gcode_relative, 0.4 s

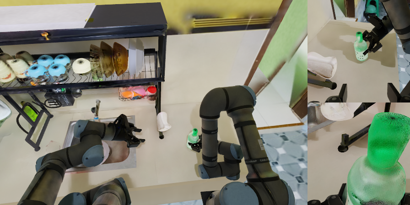R 414 -270 273, 59 57 -57, 70 -72 0, 68. L 325 53 521, 21 -76 -61, -96 -26 0, 62. Camera -124 -4 1261, 67 -2 -74, -6 -100 -3

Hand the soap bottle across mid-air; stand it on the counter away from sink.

T1 G91 G1 X0.1 Y0.9 Z-4.0 A0.0 B0.0 C0.0 S29.0
T2 G91 G1 X0.0 Y0.0 Z0.0 A0.0 B0.0 C0.0 S62.0
